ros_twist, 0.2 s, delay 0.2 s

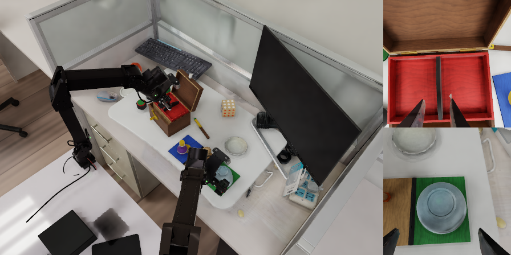R 287 -179 77, 64 -2 -77, -3 -100 0, 86. L 372 183 126, 49 -7 -87, -14 -99 0, 29. Camera -150 -491 1063, 43 43 -79, 71 -70 0

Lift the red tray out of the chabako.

right_twist: {linear: {x: 0.000, y: 0.000, z: 0.000}, angular: {x: 0.00, y: 0.00, z: 0.00}}
right_gripper: {position: 0.087}
left_twist: {linear: {x: 0.018, y: -0.008, z: -0.023}, angular: {x: -0.01, y: -0.01, z: 0.01}}
left_gripper: {position: 0.030}
